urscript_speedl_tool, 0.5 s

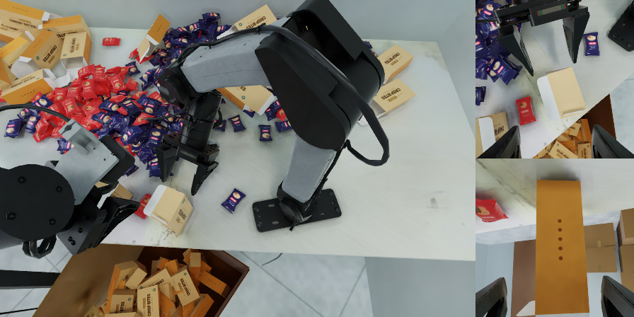R -117 501 186, -33 63 -70, 91 0 -42, 67. L -174 368 115, 37 83 42, 75 0 -66, 50. Camera 599, 0 90 43, 100 0 0

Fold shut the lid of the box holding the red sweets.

speedl(in_tool([-0.020, -0.001, -0.063, 0.00, 0.00, 0.01]), a=5) # right
rq_move(79) # right
speedl(in_tool([-0.001, 0.003, -0.001, 0.00, 0.00, 0.00]), a=5) # left
rq_move(124) # left
